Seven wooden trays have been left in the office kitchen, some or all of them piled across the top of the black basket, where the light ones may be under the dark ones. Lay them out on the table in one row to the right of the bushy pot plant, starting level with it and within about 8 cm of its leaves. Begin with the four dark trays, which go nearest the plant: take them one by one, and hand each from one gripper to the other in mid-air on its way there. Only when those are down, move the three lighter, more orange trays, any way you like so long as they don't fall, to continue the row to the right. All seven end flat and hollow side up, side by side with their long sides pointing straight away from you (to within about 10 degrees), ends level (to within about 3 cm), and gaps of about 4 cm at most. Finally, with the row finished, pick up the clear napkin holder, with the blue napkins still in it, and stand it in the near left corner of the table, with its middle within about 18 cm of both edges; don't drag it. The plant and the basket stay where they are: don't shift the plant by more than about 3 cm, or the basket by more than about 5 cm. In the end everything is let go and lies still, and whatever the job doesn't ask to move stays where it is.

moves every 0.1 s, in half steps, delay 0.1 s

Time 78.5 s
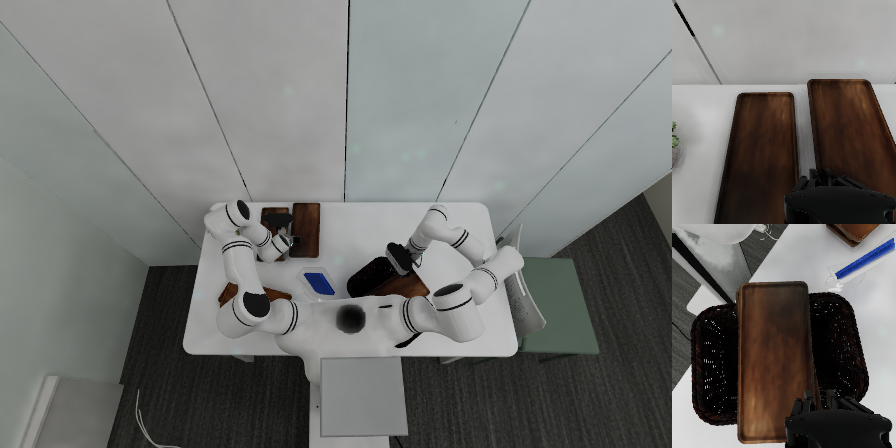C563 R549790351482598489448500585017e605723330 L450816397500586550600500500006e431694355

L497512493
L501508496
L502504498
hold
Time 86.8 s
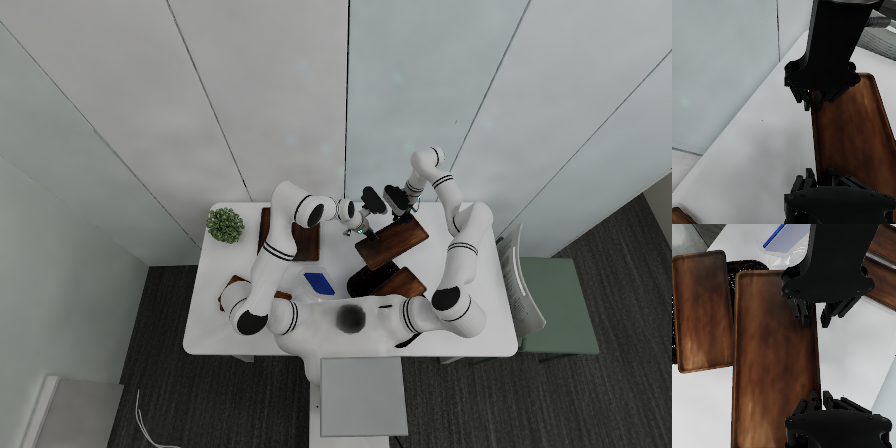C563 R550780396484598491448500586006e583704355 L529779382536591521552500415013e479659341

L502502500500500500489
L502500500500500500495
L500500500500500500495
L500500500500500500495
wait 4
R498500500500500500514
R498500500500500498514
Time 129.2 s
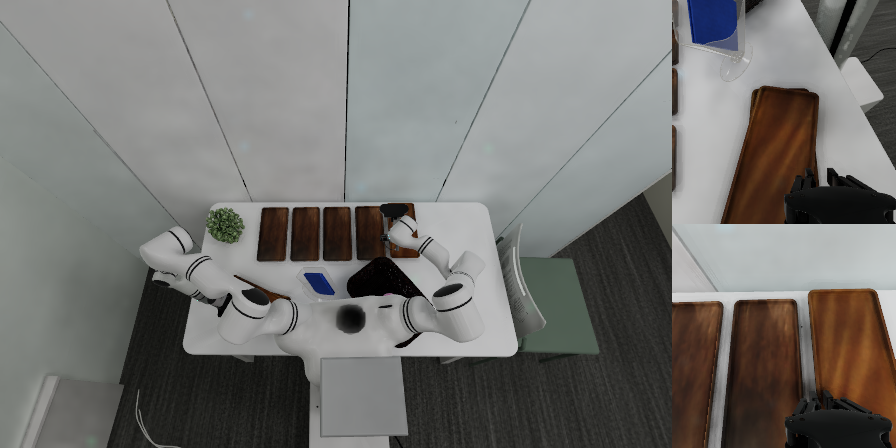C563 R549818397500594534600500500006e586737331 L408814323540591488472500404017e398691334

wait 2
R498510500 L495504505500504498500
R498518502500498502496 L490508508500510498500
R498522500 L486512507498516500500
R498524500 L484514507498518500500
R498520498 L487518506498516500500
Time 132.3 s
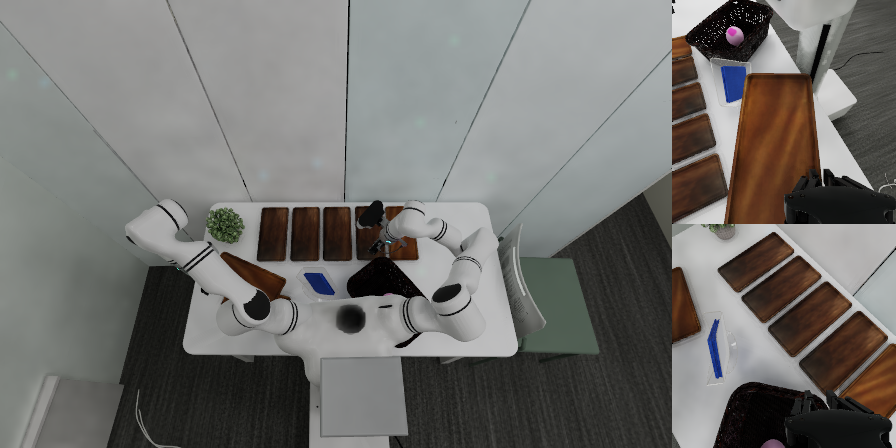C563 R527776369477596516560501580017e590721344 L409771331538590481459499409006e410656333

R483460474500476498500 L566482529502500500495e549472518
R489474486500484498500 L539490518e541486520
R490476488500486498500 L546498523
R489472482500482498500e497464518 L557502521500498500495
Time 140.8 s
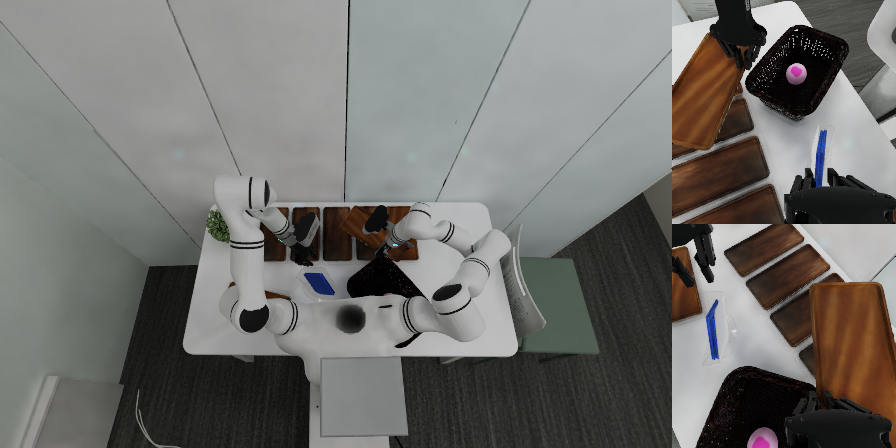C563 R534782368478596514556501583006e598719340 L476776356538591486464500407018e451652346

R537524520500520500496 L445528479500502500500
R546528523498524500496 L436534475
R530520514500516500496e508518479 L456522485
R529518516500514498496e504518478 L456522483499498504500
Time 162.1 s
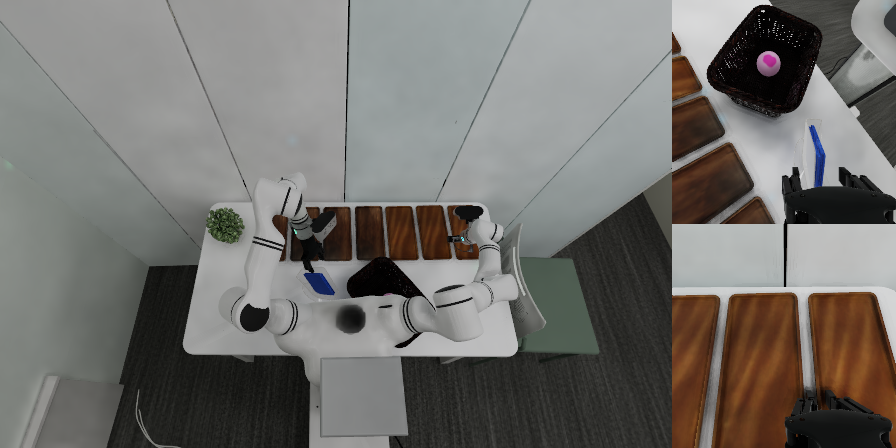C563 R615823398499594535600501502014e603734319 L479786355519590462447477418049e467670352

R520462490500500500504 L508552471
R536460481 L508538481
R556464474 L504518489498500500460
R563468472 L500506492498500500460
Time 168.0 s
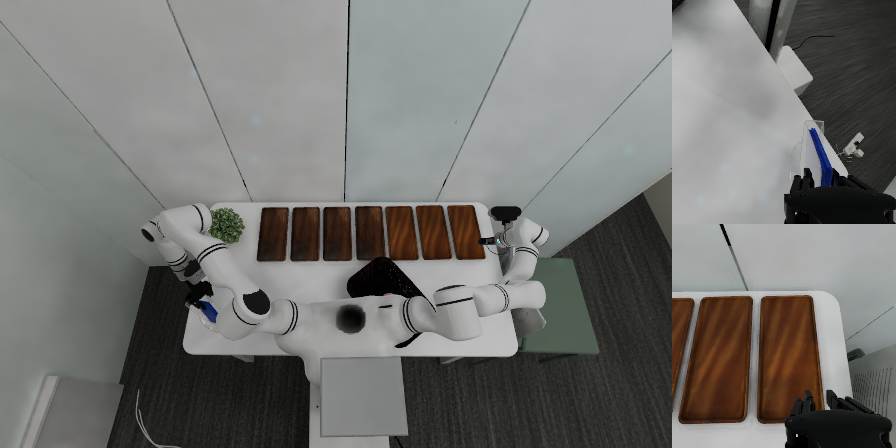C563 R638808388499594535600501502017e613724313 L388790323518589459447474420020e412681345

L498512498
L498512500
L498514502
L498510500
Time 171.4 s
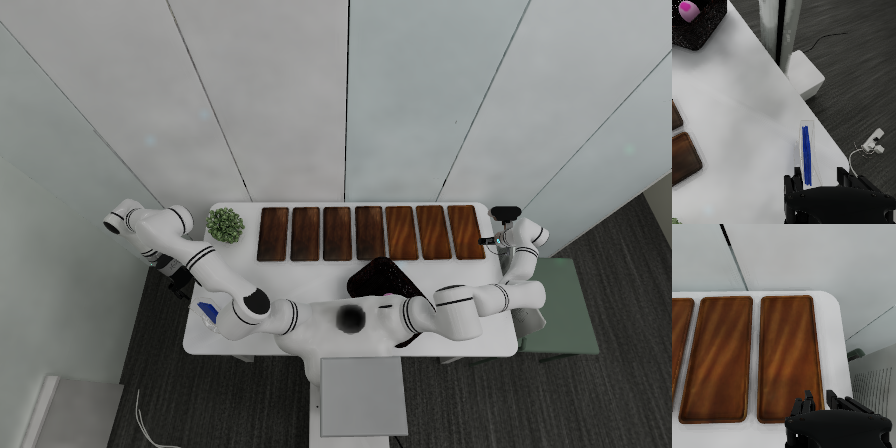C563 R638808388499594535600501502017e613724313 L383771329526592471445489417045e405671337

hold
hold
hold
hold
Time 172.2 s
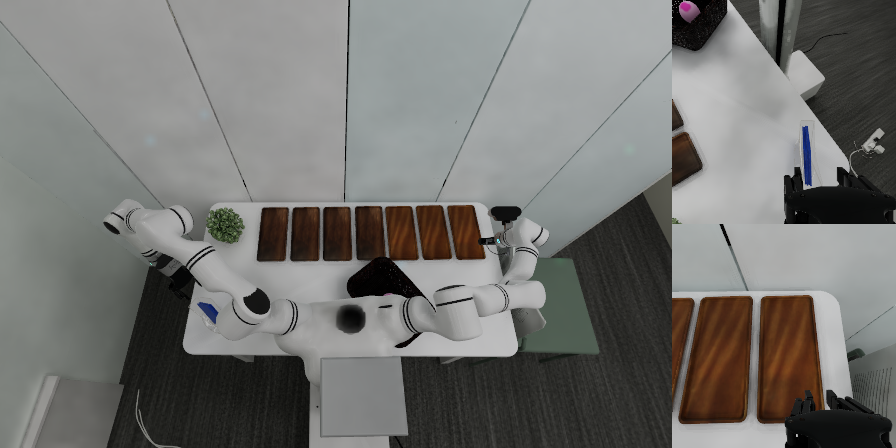C563 R638808388499594535600501502017e613724313 L383771329526592471445489417045e405671337

hold
hold
hold
hold
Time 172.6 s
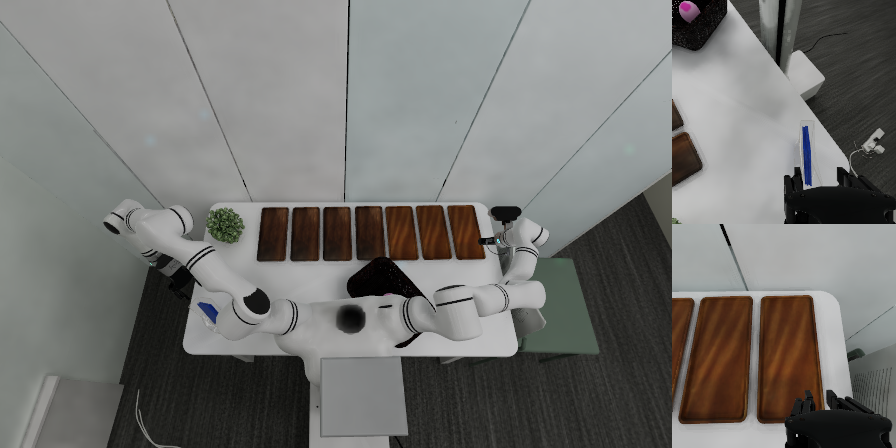C563 R638808388499594535600501502017e613724313 L383771329526592471445489417045e405671337

done
